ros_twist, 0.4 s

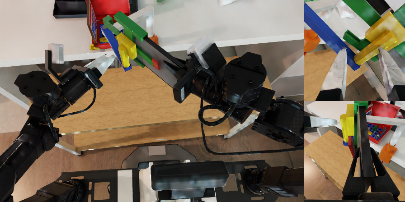R 261 0 302, 71 66 -24, 68 -73 0, 9. L 320 151 243, 73 -68 -5, -49 -58 65, 42. Camera 6 55 705, 38 -3 -93, -6 -100 0

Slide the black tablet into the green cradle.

right_twist: {linear: {x: 0.001, y: 0.000, z: 0.000}, angular: {x: 0.00, y: 0.00, z: 0.00}}
right_gripper: {position: 0.000}
left_twist: {linear: {x: 0.033, y: 0.020, z: 0.019}, angular: {x: -0.56, y: 0.40, z: 0.12}}
left_gripper: {position: 0.042}
